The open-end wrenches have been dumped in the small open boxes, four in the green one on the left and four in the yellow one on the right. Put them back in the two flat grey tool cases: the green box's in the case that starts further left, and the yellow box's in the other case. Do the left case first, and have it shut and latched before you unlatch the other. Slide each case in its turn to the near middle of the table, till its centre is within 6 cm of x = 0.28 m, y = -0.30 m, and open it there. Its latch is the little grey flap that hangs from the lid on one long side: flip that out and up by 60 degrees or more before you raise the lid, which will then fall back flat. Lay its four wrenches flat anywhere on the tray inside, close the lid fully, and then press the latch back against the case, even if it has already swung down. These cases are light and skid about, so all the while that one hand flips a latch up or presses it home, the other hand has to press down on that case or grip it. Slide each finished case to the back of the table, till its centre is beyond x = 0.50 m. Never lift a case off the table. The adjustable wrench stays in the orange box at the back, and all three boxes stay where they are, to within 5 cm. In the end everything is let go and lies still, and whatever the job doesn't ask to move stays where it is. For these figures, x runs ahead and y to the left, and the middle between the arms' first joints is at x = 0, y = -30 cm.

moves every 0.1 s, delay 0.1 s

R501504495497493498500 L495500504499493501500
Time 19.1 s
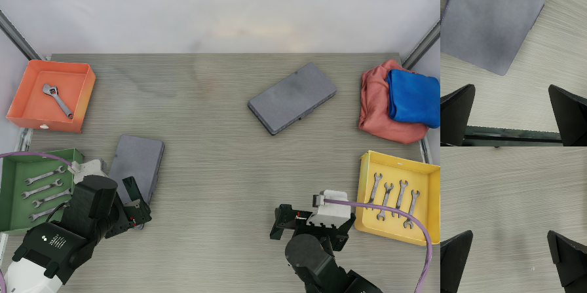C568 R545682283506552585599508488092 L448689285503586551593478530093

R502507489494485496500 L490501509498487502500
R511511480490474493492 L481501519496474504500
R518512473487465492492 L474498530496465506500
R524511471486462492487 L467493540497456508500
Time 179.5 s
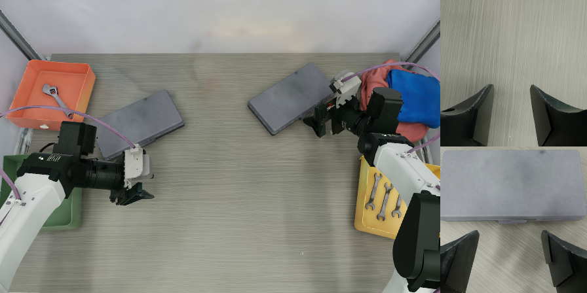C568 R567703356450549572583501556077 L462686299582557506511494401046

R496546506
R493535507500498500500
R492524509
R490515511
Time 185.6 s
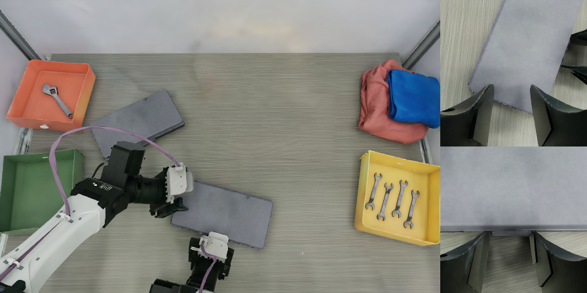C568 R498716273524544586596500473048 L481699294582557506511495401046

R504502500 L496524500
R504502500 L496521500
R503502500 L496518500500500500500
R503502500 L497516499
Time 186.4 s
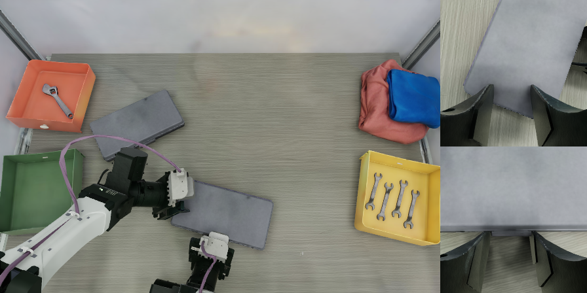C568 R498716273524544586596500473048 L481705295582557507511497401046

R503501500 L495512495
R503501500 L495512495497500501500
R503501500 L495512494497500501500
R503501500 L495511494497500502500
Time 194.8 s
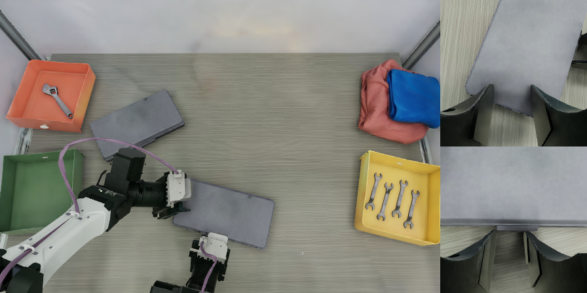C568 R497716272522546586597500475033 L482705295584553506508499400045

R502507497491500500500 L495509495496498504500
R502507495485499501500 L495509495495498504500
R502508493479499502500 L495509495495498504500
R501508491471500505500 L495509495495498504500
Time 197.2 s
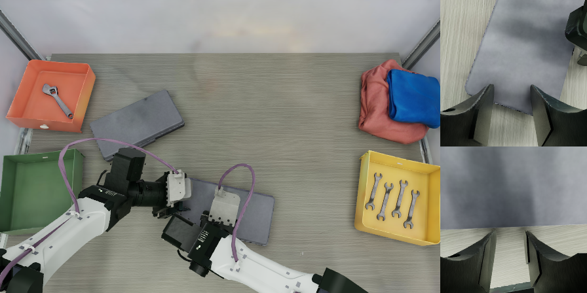C568 R498716269511594532597497474033 L482705295584553507509500400045

R498498502 L495509493495498504500
R498498502 L495509493495498504500
R499498502 L495509493495498504500
R499498502 L495509493495498504500
R499498502 L495509493495498504500
R499499501 L495509493495498504500
L495509493495498504500
L495509493495498504500
R500499501 L495509493495498504500
L495509493495498504500
L495509493495498504500
L495509493495498504500
L495509493495498504500
L495509493495498504500
R501497503504500499506 L495509493495498504500
R501495504508501499506 L495509493495498504500
R501491504515501497521 L495509493495498504500
R501488502521501496517 L495509493495498504500
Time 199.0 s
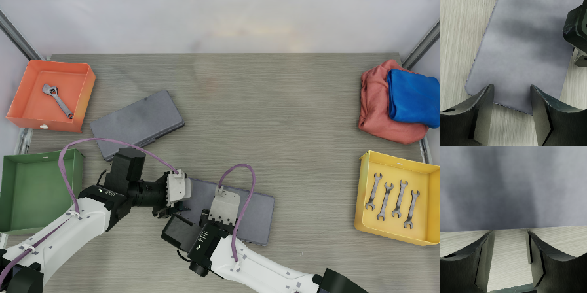C568 R498715271512592537596498472043 L482705295584553507509500400045

R503486499529500493522 L495509493495498504500
R506487499535500491511 L495509493495498504500
R509487500540501490518 L495509493495498504500
R510486501542501490511 L495509493495498504500
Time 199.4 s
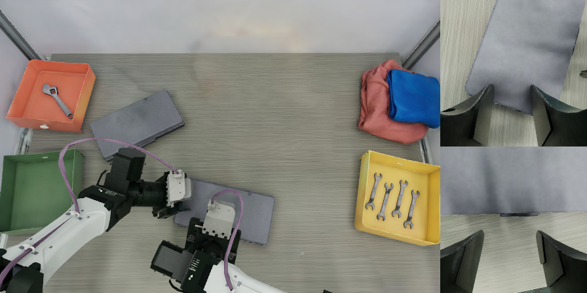C568 R496711268516577562597500475067 L482705295584553507509500400045

R510487502540501491517 L495509493495498504500
R510490502538501490510 L495509493495498504500
R512499502529501489510 L495509493495498504500
R515507501521501487500 L495509493495498504500
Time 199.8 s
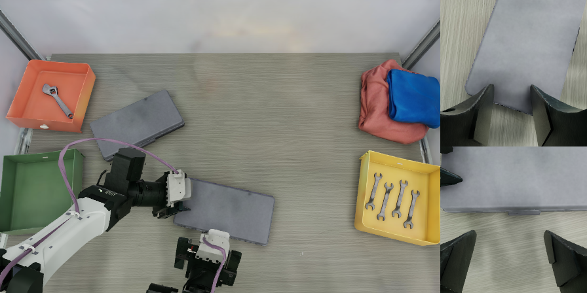C568 R495706267518551584597506476084 L482705295584553507509500400045

R513506502513500489500 L495509493495498504500
R511503503509500491500 L495509493495498504500
R508503502506500492500 L495509493495498504500
R508505500504499492500 L495509493495498504500
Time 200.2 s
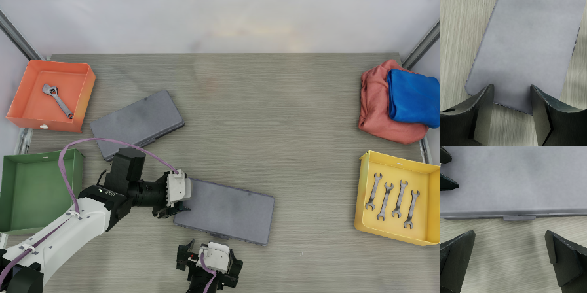C568 R496706268520542588597505475086 L482705295584553507509500400045

R507506499502499492500 L495509493495498504500
R506506499502499492500 L495509493495498504500
R506506499501499493500 L495509493495498504500
R504504499501499495500 L495509493495498504500
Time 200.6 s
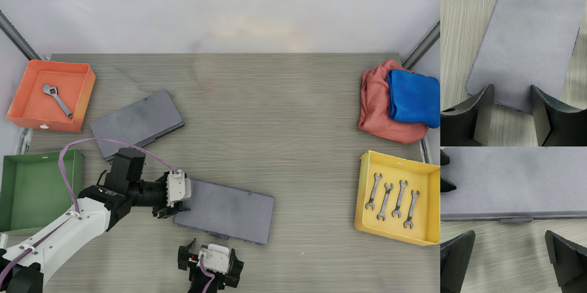C568 R498708268522540589597500476086 L482705295584553507509500400045

L495509493495498504500
L495509493495498504500
L495509493495498504500
L495509493495498504500
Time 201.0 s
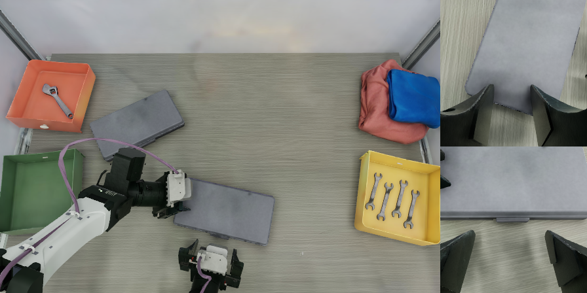C568 R498708268522538590597499476086 L482705295584553507509500400045

L495509493495498504500
R499503501 L495509494495498504500
R497506502 L495510494495498504500
R497512503499499501500 L495511493495498504500
R497519505 L495512493495498504500
R499522507 L495512493495498504500
R503525509 L495512493495498504500
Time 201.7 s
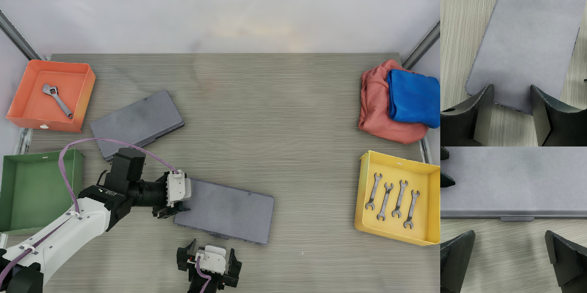C568 R496710268520539590597501478086 L482705295584553507509500400045

R505522512 L495512493495498504500
R506517515 L495512493495498504500
R507513517500500500491 L495512493495498504500
R507511517500500499491 L495512493495498504500
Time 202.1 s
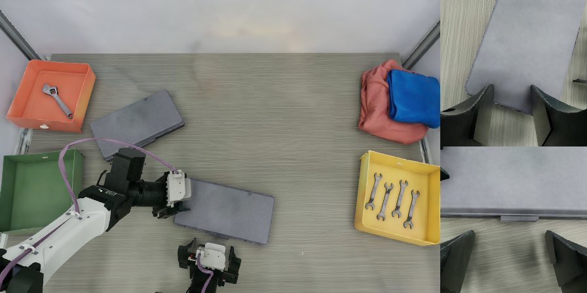C568 R497714271520539590598499478085 L482705295584553507509500400045

R507508514500500500491 L495512493495498504500
R504504512 L495512493495498504500
R505504508 L495512493495498504500
R505504505 L495512493495498504500
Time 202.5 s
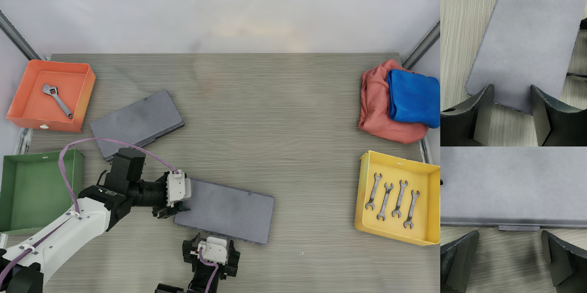C568 R498716273520537591598499479076 L482705295584553507509500400045

R506504504 L495512493495498504500
R506504503497501500500 L495512493495498504500
R506504503497502500500 L495512493495498504500
R506504502497501500500 L495512493495498504500
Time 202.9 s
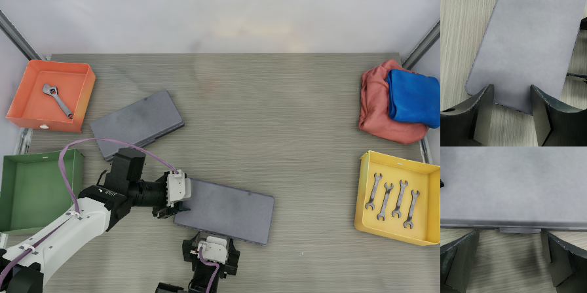C568 R498716274520536591598499479076 L482705295584553507509500400045

R505504500497501500500 L495512493495498504500
R503504498497500500500 L495512493495498504500
R502503499 L495512493495498504500
R502503499 L495512493495498504500
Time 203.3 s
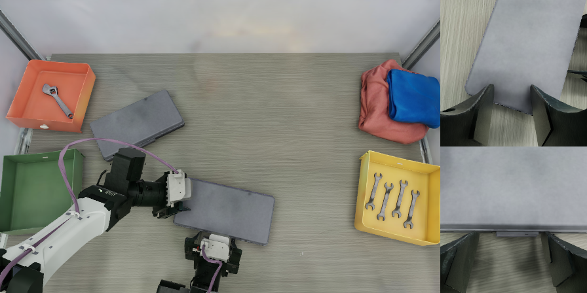C568 R499716275520537591598500478076 L482705295584553507509500400045

R502503499 L495512493495498504500
R502503499 L495512493495498504500
R502503499 L495512493495498504500
R501503499 L495512493495498504500
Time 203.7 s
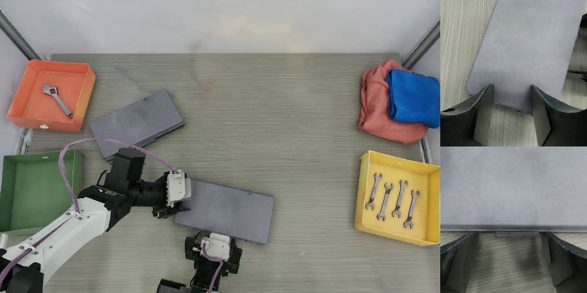C568 R499716275520538590598500478076 L482705295584553507509500400045

R501503499 L495512493495498504500
R501503499 L495512493495498504500
R501503499 L495512493495498504500
R501503499 L495512493495498504500
R501502499 L495512493495498504500
R503502499499500499486 L495512493495498504500
R504502499499500499486 L495512493495498504500
R505502499499500499460 L495512493495498504500
R507502499499500499469 L495512493495498504500
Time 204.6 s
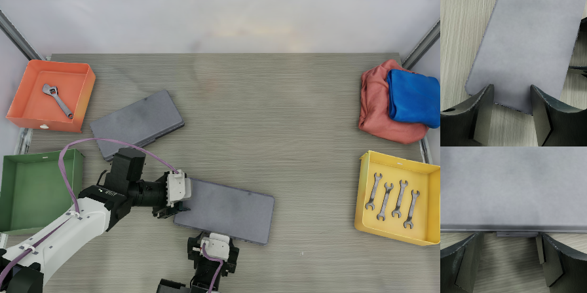C568 R499716275520538590598500478055 L482705295584553507509500400045

R506502499499500499478 L495512493495498504500
R503503499499500500486 L496512493495498504500
R503503499499500500486 L496512492495498504500
R503503499499501500486 L496512492495498504500
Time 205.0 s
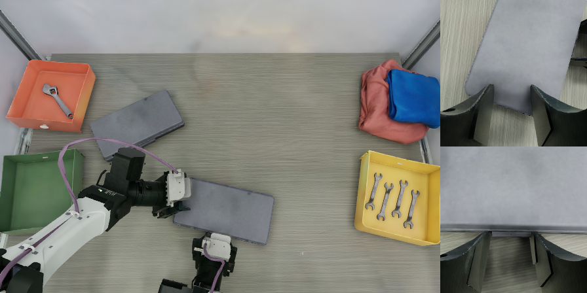C568 R500716275520538590598499478048 L482705295584553507509500400045

R503503499 L496512492495498504500
R503502499 L496512492495498504500
R503502499 L496512492495498504500
R503502499 L496512492495498504500
R503502499 L496512492495498504500
R503502500 L496512492495498504500
R503501500 L496512492495498504500
R503501500 L496512492495498504500
R503501500 L496512492495498504500
R503501500 L496512492495498504500
R503501500 L496512492495498504500
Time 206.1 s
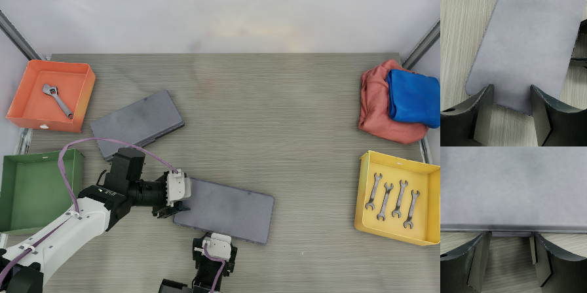C568 R500716275520538590598500478048 L482705295584553507509500400045

R503501500 L496512492495498504500
R503501500 L496512492495498504500
R503503498496500499490 L496512492495498504500
R502505497492499499490 L496512492495498504500
R502506495485499500490 L496512492495498504500
R502507493478499501490 L496512492495498504500
R502507492471499502490 L496512493495498504500
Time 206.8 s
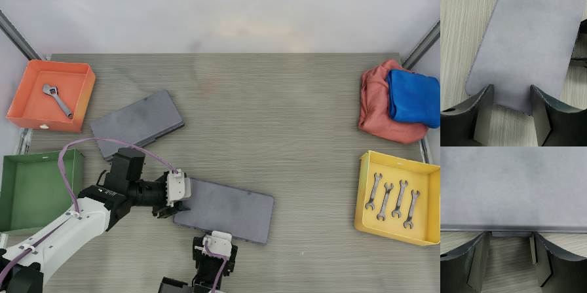C568 R500716275519545587598500478048 L482705295584553507509500400045

R502507491467498503490 L496512492495498504500
R502507489465498503490 L496512492495498504500
R502506488465498503490 L496512492495498504500
R502505488465498503490 L495512492495498504500
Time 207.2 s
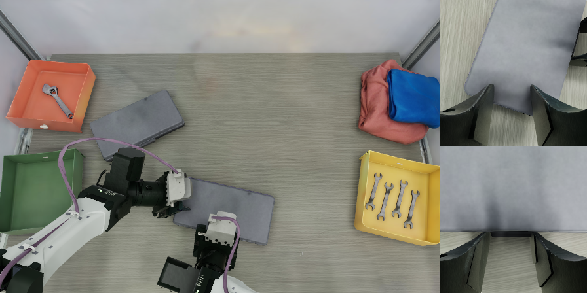C568 R499716274516570570597501477048 L482705295584553507509500400045

R502504488466498503490 L496512493495498504500
R502503490470497503490 L496512492495498504500
R502503490473498503490 L496512492495498504500
R501502493481497502490 L495512492495498504500
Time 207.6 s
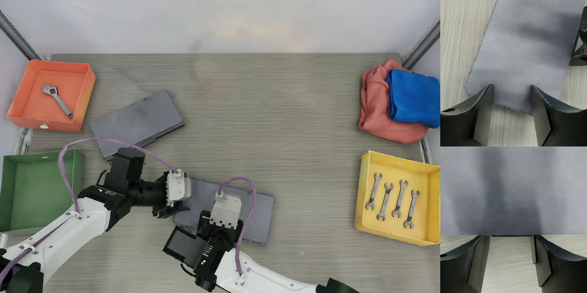C568 R500716273511588546597501476048 L482705295584553507509499400045

R501502497486498501490 L495512492495498504500
R501502498491498499490 L495512492495498504500
R501502498495498498490 L495512492495498504500
R501503499497498498524 L495512492495498504500
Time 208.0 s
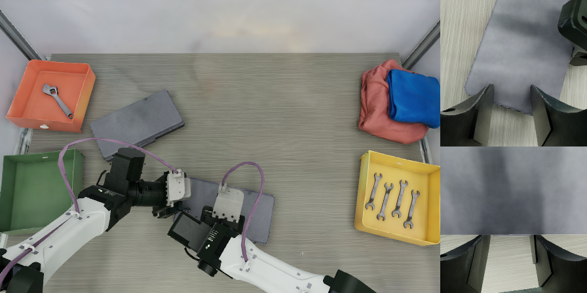C568 R500715272508593536597501476048 L482705295584553507509499400045

R501503499499498497524 L495512492495498504500
R501502500500498497521 L495512492495498504500
R492498508505497501500 L495512492495498504500
R491496509506497501500 L495512493495498505500
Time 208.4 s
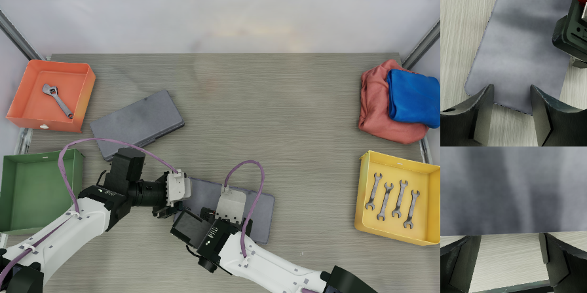C568 R502717270511595530597497476071 L482705295585553507509500400045

R491496509506498501500 L495512493495498505500
R492496510506498501500 L495512493495498504500
R493492511511500500505 L495512493495498504500
R493489511516501499505 L495512493495498505500
R493484507526502498511 L495512493495498505500
